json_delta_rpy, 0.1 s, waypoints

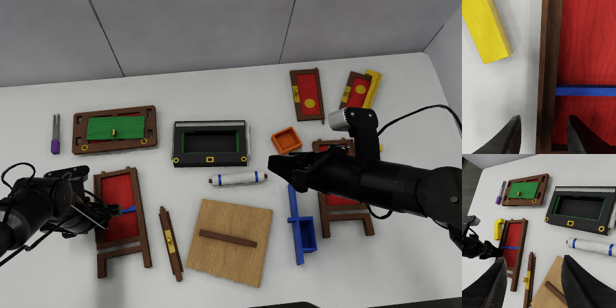R 332 -97 270, 48 67 -56, 27 -72 -64, 42. L 313 269 40, -1 1 -100, 13 -99 -1, 34. Camera 156 6 760, 37 -4 -93, -9 -100 1

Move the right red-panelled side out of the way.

{"right": {"position": {"x": -0.4, "y": 0.1, "z": 0.5}, "grip": 0.41}, "left": {"position": {"x": -4.8, "y": 1.0, "z": -8.8}, "rotation": {"roll": -0.3, "pitch": -0.4, "yaw": -0.2}, "grip": 0.34}}
